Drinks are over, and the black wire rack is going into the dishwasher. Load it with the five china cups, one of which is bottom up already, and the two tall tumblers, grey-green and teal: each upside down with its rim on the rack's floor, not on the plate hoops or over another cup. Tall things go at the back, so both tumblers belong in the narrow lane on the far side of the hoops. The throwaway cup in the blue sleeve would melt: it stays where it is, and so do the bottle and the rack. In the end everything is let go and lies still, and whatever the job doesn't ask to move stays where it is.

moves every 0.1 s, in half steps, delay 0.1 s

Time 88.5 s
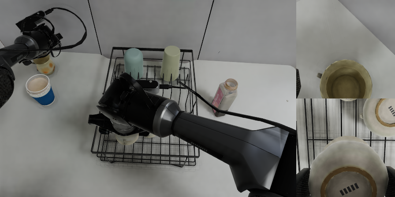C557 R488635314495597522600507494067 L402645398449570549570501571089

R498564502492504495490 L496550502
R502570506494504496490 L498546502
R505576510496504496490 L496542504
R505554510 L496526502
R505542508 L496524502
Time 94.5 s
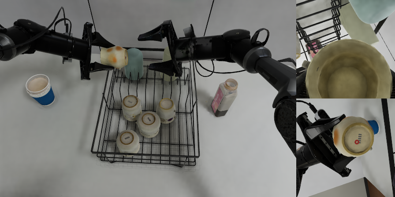C557 R500610361407530520526594479090 L478623367580556523501461592061

L533478482497500482490
L525482486499500486490
L523482486499500488490
L523482486499500488490
L525480486499502488490
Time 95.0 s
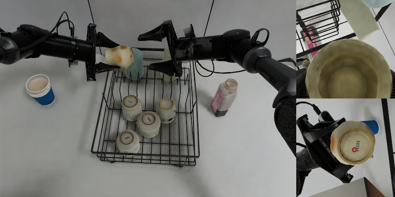C557 R500610361407530520526594479090 L481622366583550523497462593061

L527480484499502488490
L521482486499502490490
L517486487497502492490
L511488489500500494490
L511490489
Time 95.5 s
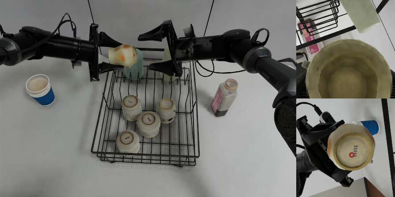C557 R500610361407530520526594479090 L483620365585547523495463593061

L509490489
L509490491
L508490495
L504494498
hold
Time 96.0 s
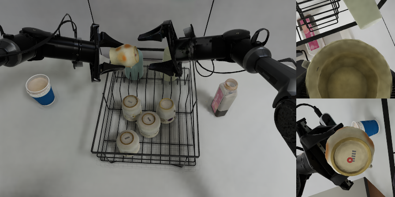C557 R500610361407530520526594479090 L485619364586545523495463593061

hold
hold
R486506503
R470510506
R449518514500500502500
R436522523
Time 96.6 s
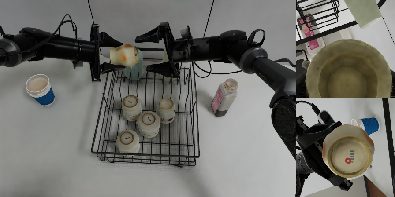C557 R496612360406530518526594479090 L485619364586545523495463593061

R442520524
R452516524502506502500
R473506520502506502500
R491500519504506502500
R501496516504506500500
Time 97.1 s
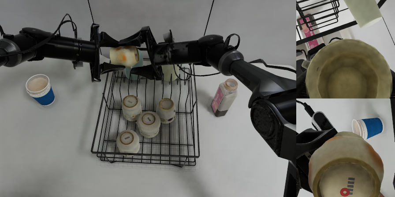C557 R486616362406528518524594478090 L485619364586545523495463593061

R503496514504504500500
R503496514
R503496512
R503498510502504500462
R503500508500504500462
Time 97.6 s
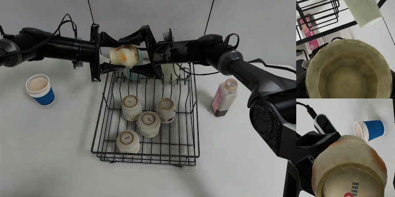C557 R486615363406528519524595479083 L485619364586545523495463593061

R502500504500502500476
R502500502500502500487
R502500504500502500487
R502500502500502500487
L500500500500502500522
L500500500500502500522
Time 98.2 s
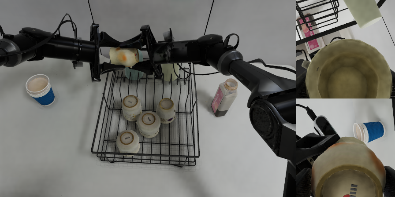C557 R487616363406528520524595479066 L485619364586545523495463593066

L502500498498500500515
R500498496
R500496494
R498496494
R498496494
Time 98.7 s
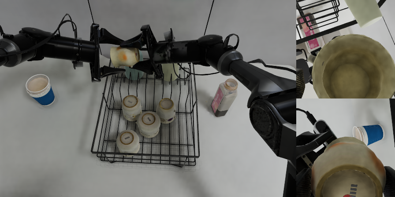C557 R487616364407529521524595479066 L485619363587545523494464593081

R503496492500496494490 L484492497
R509498489501496488490 L467486492
R520500474500496474490 L457482485509506507500
R529496462503494464490 L449484484515510515500
R536496447503494454490 L454496479524514522500
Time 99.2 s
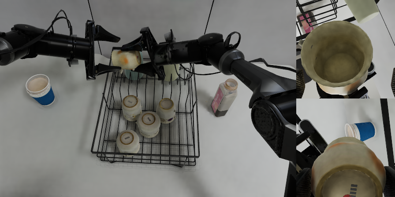C557 R488617362409536519532592479066 L481615363587545523496461592081

R540504439504494450490 L460504481528518530500
R539512431502496448490 L464508481532520532519
R541514429504496448490 L466512478533520534519
R543514427504496448490 L466510480533520534511
R543512427504496448490 L466512480533520534500
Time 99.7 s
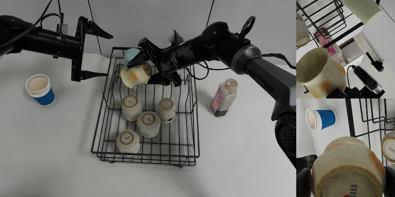C557 R496618347424564513562577483066 L475613359581555522516444581099

R545514426506498447490 L465514483533520536500
R544514424506498447490 L463514485533518536500
R546514424506496447490 L463514485533518536500
R546514424506496447490 L465514485533520536500
R549514428506496447490 L465514485535520534500
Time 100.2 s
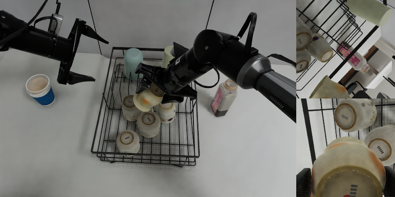C557 R504622331451586512586550488066 L469612355571566523540434564099

R549514428506498447490 L465512485535520534500
R547514434508498447490 L465512485535520536500
R546512438510498449490 L467510486533520536500
R539516457511498453490 L467510486533520536500
R532518472511500457490 L467510486533522536500
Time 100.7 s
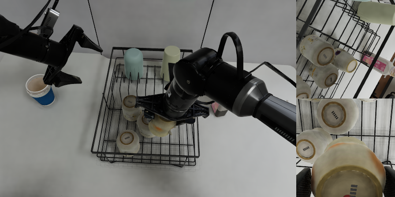C557 R513625314486598512599514494066 L463612351559575530564434538100

R521530492508502469490 L465508487535522536500
R514544503505502482490 L465508487535522536500
R509538509503502490490 L465508489535522536500
R503524512504502494490 L465508489533522536500
R497508514506502498490 L465506491533520536500
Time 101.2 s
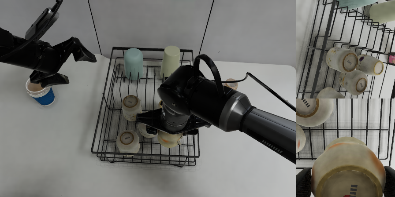C557 R517631311499599512600501494066 L457611347548579539582444513100

R497504514506500500490 L467504490533520538500
R497504514506500500490 L467504490535522538500
R497504514506500500490 L465502491535522536500
R497504512 L465502491535522536500
R498502506 L467500490533522536500
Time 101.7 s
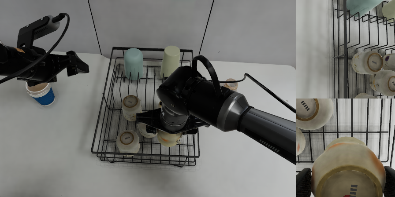C557 R516631312500599514600501494066 L452610343537578550592463489100

L469500490533522536500
L471500492531520534500
L476502496524514526500
L478500498522512524500
L480500498520512523500
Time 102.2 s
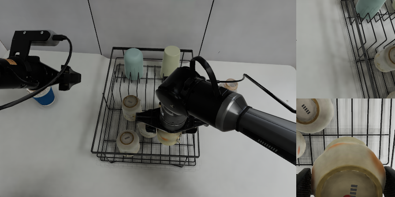C557 R516632312500599515600501494066 L448609340530575559595484472100

L480500498520512523500
L482500499520512521500
L484500499517510519500
L488502501513506513500
L492502503509504509500
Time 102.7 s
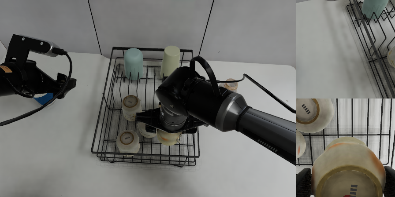C557 R516632312500599515600501494066 L446609339527572564593498464100

L494504504504502506500
L494502506
L494504506
L494504504
L494504504
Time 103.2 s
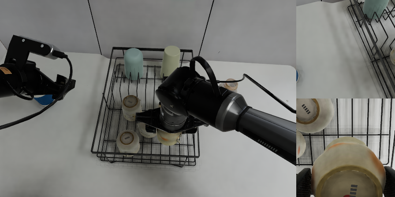C557 R516632312500599515600501494066 L445609339526571565593500463100

L496504504
L498502502
hold
hold
hold
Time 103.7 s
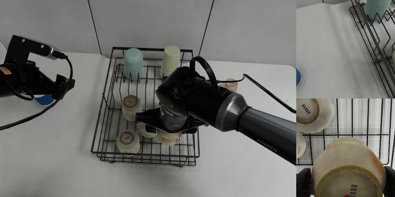C557 R516632312500599515600501494066 L445609339526571566593501462100

hold
R500516500
R500532500498500500490
R500558502
R500578504496502498490
R500566504
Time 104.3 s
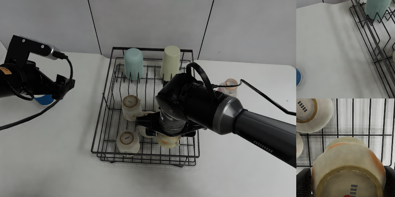C557 R516639312500599514600501494066 L445609339526571566593501462100

R502568506
R505572508
R505556510
R505546508
R505536508
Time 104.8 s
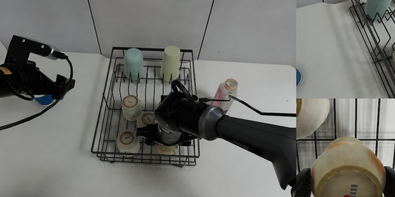C557 R516651312500599513600500494066 L445609339525571566593501462100

R505534508
R507532508
R506520506
R506512506
R506506504500502500514
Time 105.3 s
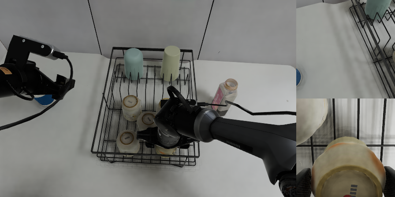C557 R516656312500599513600501494066 L445609339525571566593501463100

R506504504500502500512
R504504502500502498508
R504504500
R502484498
R500464496498498498500
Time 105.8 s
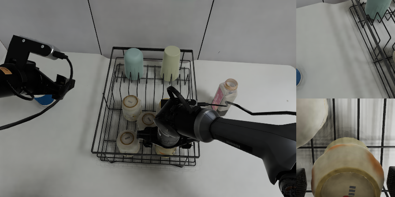C557 R516656313500599514600501493077 L445609339525571566593501463100

R506424500504496500500
R510388505510494503500
R540378519521488506500
R567384531531482508500
R583412536530482504523
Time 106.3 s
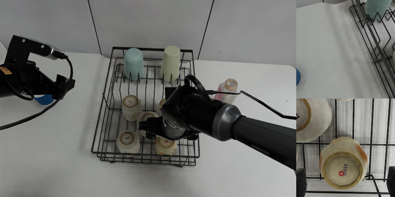C557 R519640314497598521600504497077 L445609339525571566593501463100

R587436534528484502523
R579450532526486502512
R556464524520488501500
R554464522520490501500
R560460524522490500500
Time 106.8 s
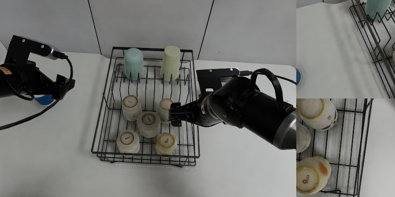C557 R535627321492592538600506507099 L445609339525571566593501463100

R572454527526488502500
R554464522520490502500
R552462520522490502500
R556460520524492502500
R562456521528492502500
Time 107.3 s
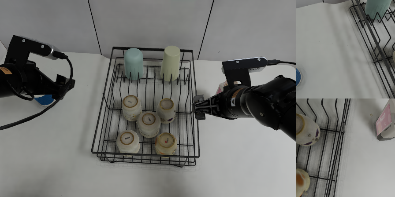C557 R548620326489586550599505513099 L445609339525571566593501463100

R543464517522492502500
R546460519524492500500
R554454522528492500500
R552454520528494498500
R541460517526496498500
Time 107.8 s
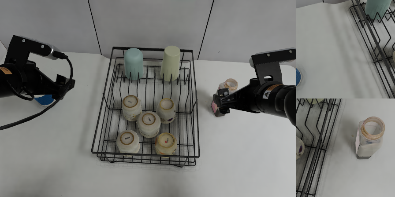C557 R559613330487576563598502518099 L445609339525571566593501463100

R521474510516496501500
R510484505510498501500
R500488502
R500490502
R500490502
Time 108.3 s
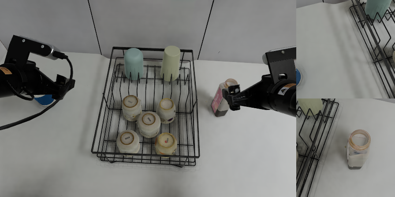C557 R562611331486573567598501520099 L445609339525571566593501463100

R500490502
R500492502
R500496500
R500498500
hold
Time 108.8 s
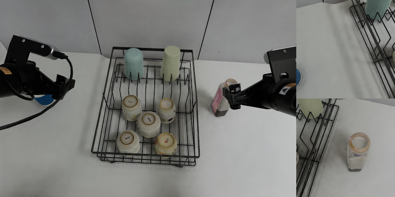C557 R562610331485572568598501520099 L445609339525571566593501463100

hold
hold
hold
hold
hold
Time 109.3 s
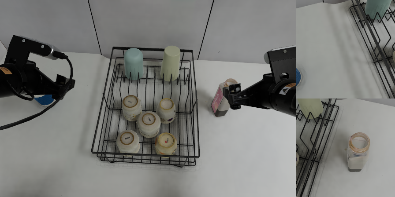C557 R562610331485571568598501520099 L445609339525571566593501463100

hold
hold
hold
hold
hold
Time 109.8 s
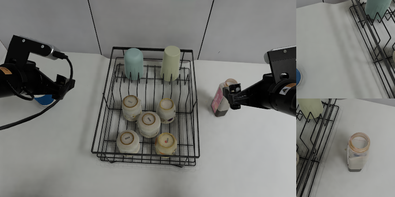C557 R562610331485571568598501520099 L445609339525571566593501463100

hold
hold
hold
hold
hold
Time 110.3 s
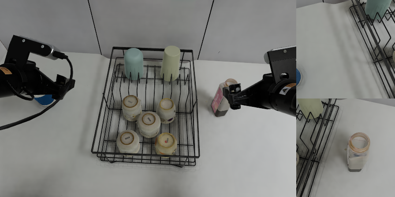C557 R562610331485571568598501520099 L445609339525571566593501463100

done
